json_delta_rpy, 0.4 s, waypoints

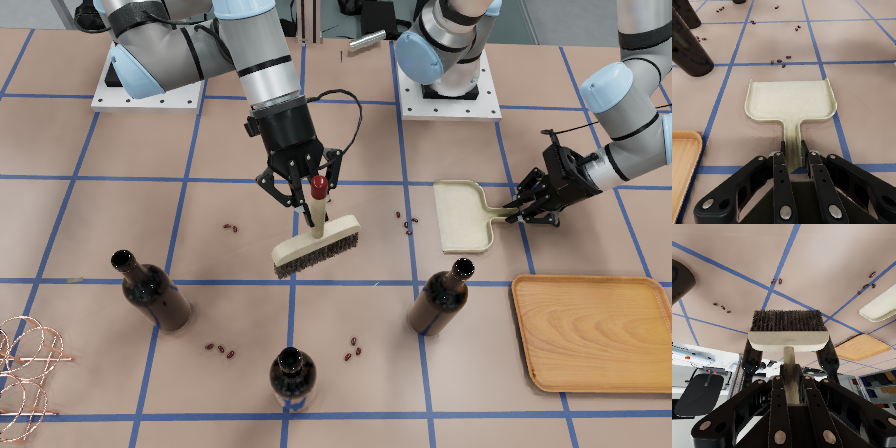R 538 43 235, 62 31 -72, -45 89 0, 20. L 398 458 20, 1 -57 -82, -100 0 -1, 27. Camera 872 47 801, -49 4 -87, 1 100 4

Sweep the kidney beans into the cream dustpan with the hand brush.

{"right": {"position": {"x": -2.8, "y": 10.2, "z": 1.8}, "rotation": {"roll": 0.6, "pitch": -1.5, "yaw": 1.0}, "grip": 0.00}, "left": {"position": {"x": 0.1, "y": 0.1, "z": 0.0}, "rotation": {"roll": 0.0, "pitch": 0.1, "yaw": -0.1}, "grip": 0.00}}
